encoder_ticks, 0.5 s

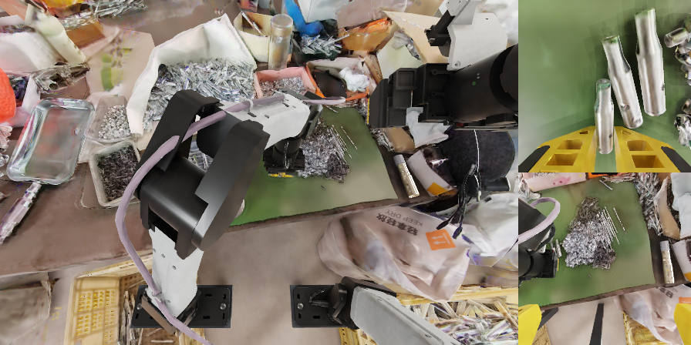R joints -14 76 97 -83 -5 -11, 271 -221 306, 48 -3 -88, -2 -100 2, 94. L joints -35 122 87 -58 0 -31, 317 -53 13, -2 2 -100, -7 -100 -2, 11. Camera 56 7 550, 44 0 -90, 0 -100 0
1892,2912,3152,1102,1997,1922,94,1647,3431,3042,1393,2050,1696,11

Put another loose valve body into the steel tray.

1892,2912,3152,1102,1997,1922,94,1688,3335,3046,1294,2052,1671,8
